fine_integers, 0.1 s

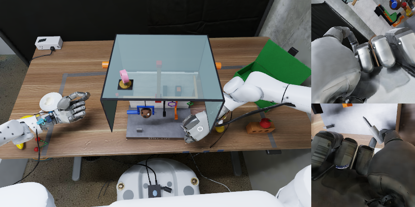R 348 -136 64, 42 27 -87, 51 -86 -2, 11, tips -57 -154 227, -56 -172 226, -28 -145 132, -7 -147 129, 13 -153 122. L 496 285 206, 5 -75 66, 20 -64 -74, 0, tips -58 164 211, -61 170 214, -33 152 123, -12 153 120, 8 160 113. Camera 33 31 868, 51 -3 -86, -7 -100 0
34832,-13607,6430,-27917,-7611,-7316,1112,-5723,-15403,22650,-5643,-17228,22649,-2821,-14519,13174,-727,-14702,12911,1258,-15308,12219,49603,28481,20583,526,12186,-26650,0,-5774,16388,21083,-6123,17042,21373,-3287,15235,12290,-1160,15332,12021,806,15971,11336

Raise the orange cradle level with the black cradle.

31840,-13310,7313,-27870,-7581,-7355,0,-5723,-15402,22651,-5642,-17226,22648,-2821,-14519,13174,-725,-14697,12916,1258,-15308,12219,48725,27294,19695,2217,13762,-26162,0,-5774,16388,21083,-6122,17040,21372,-3287,15235,12290,-1163,15338,12012,804,15974,11333
